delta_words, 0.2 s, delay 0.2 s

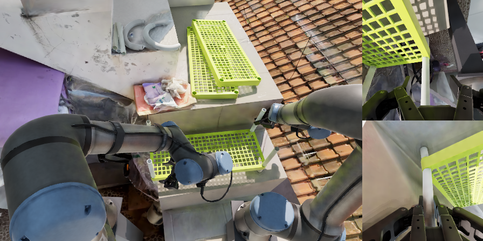R 378 869 597, -69 70 18, -35 -11 -93, 19. L -76 855 323, -70 70 15, -18 2 -98, 70. Camera 1019, 0 82 57, 100 0 0

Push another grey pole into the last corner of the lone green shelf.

R right 3 up 1 away 1 close 19 L right 0 tipaway 0 open 1
